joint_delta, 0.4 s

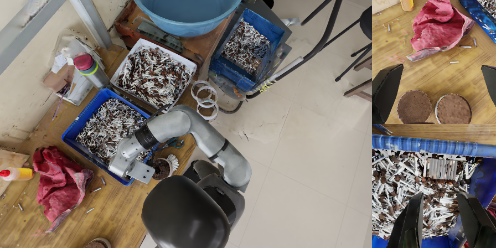R joints -124 -25 97 12 1 -27 67, 268 46 101, 18 2 -98, -20 98 -1, 32. L joints 18 80 72 3 -27 60 -84, 215 364 205, 71 -34 -62, -40 -92 4, 82. Camera 92 -36 794, 16 -20 -97, -75 -66 1

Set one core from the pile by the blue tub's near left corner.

R488494488515525477517498
